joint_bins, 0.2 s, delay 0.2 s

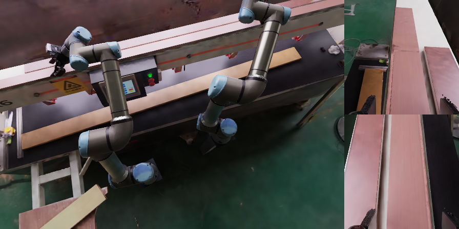R joints 46 -82 61 -91 -115 -126, 449 -713 519, -6 -54 -84, -98 19 -6, 76. L joints 75 -69 48 -66 -37 83, 679 484 513, 19 78 -60, 98 -19 6, 76. Camera -119 172 1387, 29 -15 -94, -46 -89 0

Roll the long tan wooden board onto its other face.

116 109 150 122 131 116 224 124 99 164 130 127 121 223
